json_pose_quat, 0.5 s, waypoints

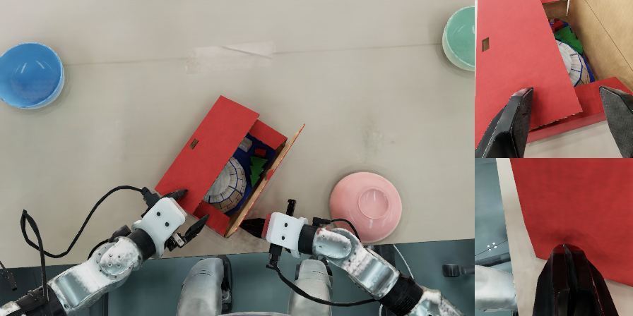R 192 -4 53, 27 88 -38, 95 -30 -1, 0. L 226 80 90, 55 -67 -51, -78 -63 -1, 53. Camera 140 12 826, 22 -1 -98, -5 -100 0
{"right": {"position": [0.192, -0.004, 0.053], "rotation": [0.332, -0.671, -0.491, -0.446], "gripper": 0.000}, "left": {"position": [0.226, 0.080, 0.090], "rotation": [0.211, 0.783, -0.374, 0.449], "gripper": 0.053}}

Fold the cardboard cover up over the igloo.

{"right": {"position": [0.191, -0.004, 0.053]}, "left": {"position": [0.222, 0.079, 0.072], "rotation": [0.207, 0.786, -0.376, 0.445]}}
